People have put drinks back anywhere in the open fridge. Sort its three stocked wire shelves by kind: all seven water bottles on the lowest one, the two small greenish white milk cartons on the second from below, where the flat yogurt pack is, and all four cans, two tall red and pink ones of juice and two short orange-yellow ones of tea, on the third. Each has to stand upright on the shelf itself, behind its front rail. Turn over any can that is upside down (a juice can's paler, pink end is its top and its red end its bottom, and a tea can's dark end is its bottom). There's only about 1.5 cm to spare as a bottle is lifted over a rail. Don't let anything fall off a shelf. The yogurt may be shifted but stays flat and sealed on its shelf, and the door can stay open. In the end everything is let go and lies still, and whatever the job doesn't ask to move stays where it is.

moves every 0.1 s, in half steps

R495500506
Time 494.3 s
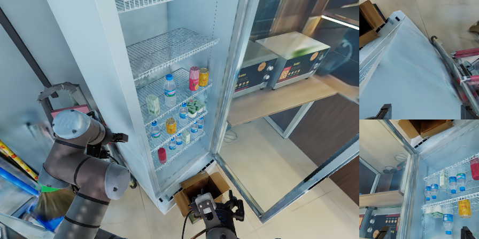C547 R531652309512550586401508509088 L430652362499588548400498501087

R490498513502498501500
R464498543504494500500
R440500571507490499500
R415504611511486501500
R397508642513482500500
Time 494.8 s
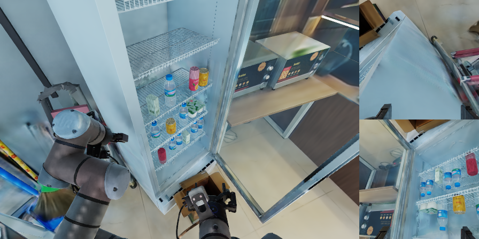C547 R526652315509548587400507506088 L430652362499588548400498501087

R390514665517478501500
R388520679519476502500
R396526690519474502500
R402530697521474503500
R415536701521472503500
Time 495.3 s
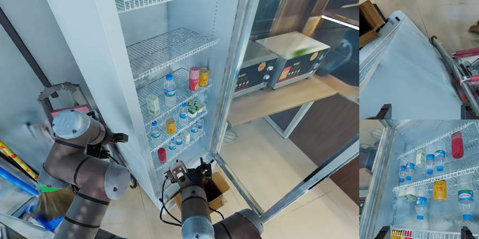C547 R508655344496539592400506494088 L430652362499588548400498501087

R424540705522472504500
R439548707524470505500
R449554708525468507500
R465566707527464508500
R480574705528460511500
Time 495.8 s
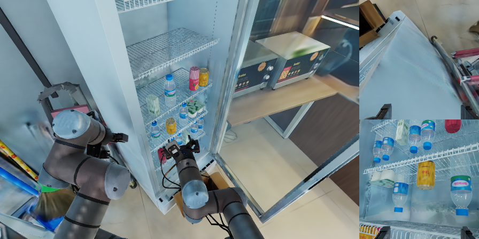C547 R498661376480527594403504478088 L430652362499588548400498501087

R498592693531454514500
R514606683534450518500
R521612640535448521500
R524618600535450521500
R519598555526460516500
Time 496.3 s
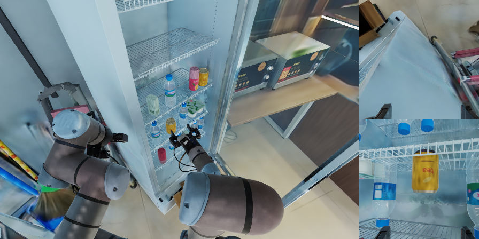C547 R498676401455508589411501455088 L430652362499588548400498501087

R511578525518470513500
R506552507512480508500
R502530501506488505500
R502516501504494502500
R502508501
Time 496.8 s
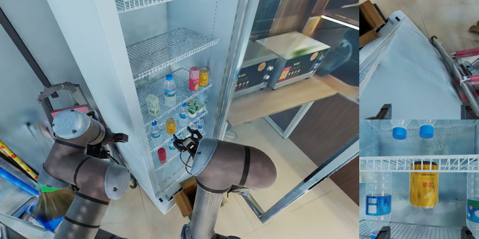C547 R499683403446500584416500446088 L430652362499588548400498501087

R502504501
hold
hold
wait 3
R496504505
R492506507
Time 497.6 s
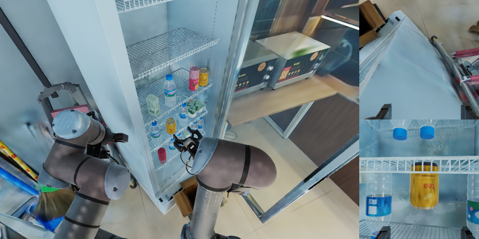C547 R500684403445500584416500445088 L430652362499588548400498501087

R478518527
R465528546
R451538568
R441546583
R437546592
